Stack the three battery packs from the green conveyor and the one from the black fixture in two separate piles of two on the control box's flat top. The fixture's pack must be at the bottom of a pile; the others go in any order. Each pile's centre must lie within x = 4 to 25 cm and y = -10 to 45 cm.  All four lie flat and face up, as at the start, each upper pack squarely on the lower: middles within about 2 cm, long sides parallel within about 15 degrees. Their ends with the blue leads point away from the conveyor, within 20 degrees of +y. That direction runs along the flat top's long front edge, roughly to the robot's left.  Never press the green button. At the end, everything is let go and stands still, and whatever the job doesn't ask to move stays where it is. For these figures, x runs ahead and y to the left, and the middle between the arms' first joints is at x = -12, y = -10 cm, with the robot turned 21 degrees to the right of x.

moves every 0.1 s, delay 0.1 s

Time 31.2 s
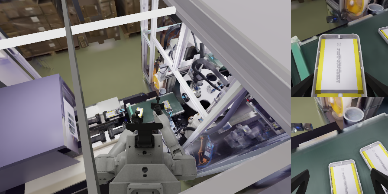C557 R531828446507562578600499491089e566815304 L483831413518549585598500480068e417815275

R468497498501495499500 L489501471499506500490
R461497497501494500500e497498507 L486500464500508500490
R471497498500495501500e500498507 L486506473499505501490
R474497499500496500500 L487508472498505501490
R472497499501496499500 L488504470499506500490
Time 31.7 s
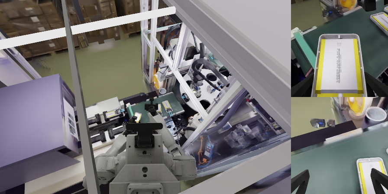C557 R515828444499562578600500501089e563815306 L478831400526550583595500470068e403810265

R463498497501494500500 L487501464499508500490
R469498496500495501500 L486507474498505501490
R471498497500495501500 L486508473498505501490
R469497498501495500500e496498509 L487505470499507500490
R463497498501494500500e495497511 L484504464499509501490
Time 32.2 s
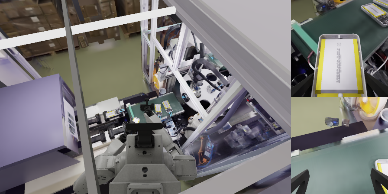C557 R502828443494562578600499508089e560815308 L474831387535550579591499460068e390802257

R473497498501495500500 L484508474498505502490
R478498499501496500500 L487508477497504502490
R475498499501496500500 L489504476498505500490
R468498497500494500500 L487503472499507500490
R466497496500494500500 L482509471498507502490
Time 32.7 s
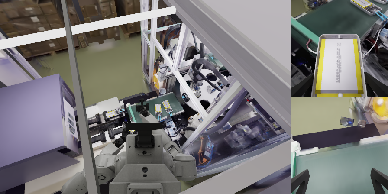C557 R490828441488562577599498516089e558814312 L468832375543551575587500450068e377790251

R466496497501493501500 L484511470496507502490e477472487
R467496498501492501500e501494516 L484509471497506502490e479472488
R469497498501491500500e506493519 L484509472497505502490
R472497500501491500500 L485510470497507502490
R476497501501491499500 L483509472497507502490
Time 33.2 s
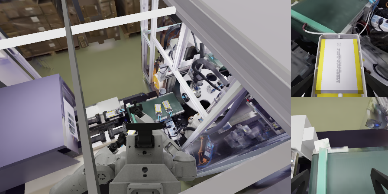C557 R471828438476562574595500531089e556812318 L461835362550555567580500441068e366776246

R473499499501489499500 L483509472497506502490
R469498497501486500500e512488525 L483510472497506502490
R471499497501486500500e514486528 L484510471497507502490
R477497501501484499500 L483512472497507502490
R479496504502483499500 L482514473497507503490
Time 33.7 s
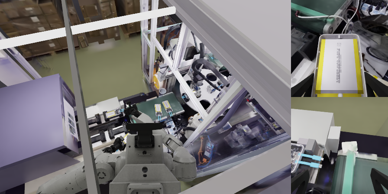C557 R456829434459563566585501552089e560807328 L454838350556557560573501432068e355761247

R479496503502482499500 L480518475497506503490e478465522
R479498501502482499500 L478520477497506503490e478466527
R481498501502482499500 L475523483497507503490
R484497502502482500500e512473534 L474525489498507503490
R487497503502482500500e511471534 L477527493499505502490
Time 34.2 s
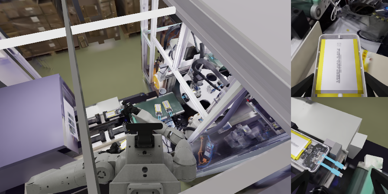C557 R444830432439562549563501577089e564798341 L446845339562561550564500423068e347748255

R490496505501481499500 L480528494499504502490e497499511
R490497506502482499500 L482529496499503502490e500505510
R488496505503482499500 L482528502500504502490
R486497501502481500500 L485524509
R485498501501481500500 L491523506
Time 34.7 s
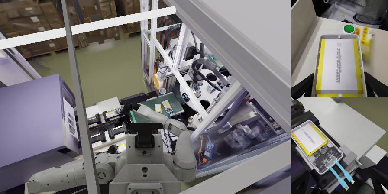C557 R438830432426562526534500594089e566786355 L439858336564562544557500418068e347749257

R482497500501481500500 L498517499
R481498498502480500500 L499513499
R481496499502480500500 L497510500
R482496500502481500500 L496507503
R481497499502481500500 L496506501500499501514
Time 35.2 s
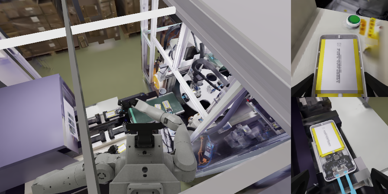C557 R431832430421562499499501600089e557776364 L439864336565562544557500418068e350755254

R480498497501481500500 L496505500499500501514
R481499497501483500500 L496504499499500500512e499499503
R483499497501485500500 L495505499
R487499497501489500500 L495501498
R491500499501493499500 L493497498
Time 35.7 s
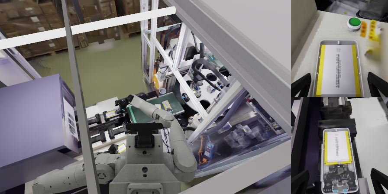C557 R425832429425561476470501595089e542770369 L440863337566561545556500417081e349755255

R494499498501496500500 L497488498
R498500499 L501483497
L502484497
R501502500 L500489496
L499495496
